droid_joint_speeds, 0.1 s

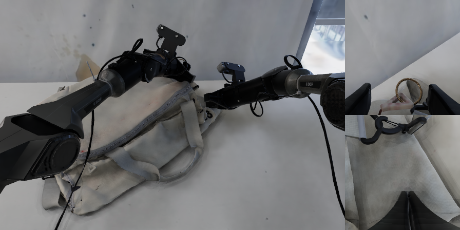R joints 5 140 -102 65 38 -61, 572 -138 52, 50 58 -64, 45 -81 -38, 0. L joints -30 153 -146 0 20 14, 639 -42 149, 81 -41 -41, -53 -81 -25, 58. Camera -5 -26 484, 77 0 -64, 0 -100 -1

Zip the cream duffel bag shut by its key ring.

[0.01, 0.07, -0.05, 0.03, -0.02, -0.03, 1.00, 0.00, 0.00, 0.00, 0.00, 0.00, 0.00, 0.40]
